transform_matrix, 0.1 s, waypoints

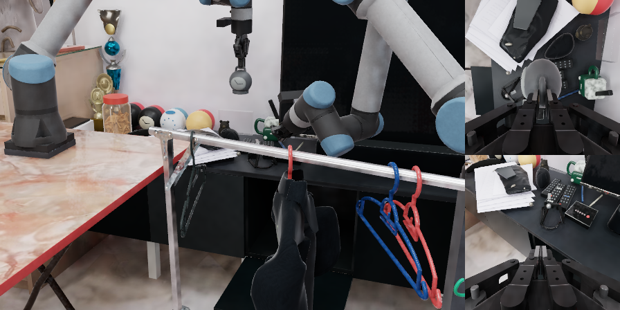R 288 -48 739, 64 45 -62, 57 -82 0, 1. L 620 170 903, 3 0 -100, 100 -3 3, 8. Camera -1286 -336 1213, 91 26 -32, 27 -96 0
right matrix: 0.505 0.574 0.645 0.288 0.355 -0.819 0.450 -0.048 0.786 0.002 -0.618 0.739; gripper: 0.001
left matrix: 0.034 0.999 0.032 0.620 0.999 -0.034 0.003 0.170 0.004 0.032 -0.999 0.903; gripper: 0.008

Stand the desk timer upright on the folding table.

right matrix: 0.505 0.574 0.645 0.288 0.356 -0.819 0.451 -0.049 0.786 0.002 -0.618 0.739; gripper: 0.000
left matrix: 0.002 0.999 0.032 0.549 1.000 -0.002 0.004 0.133 0.004 0.032 -0.999 0.924; gripper: 0.000
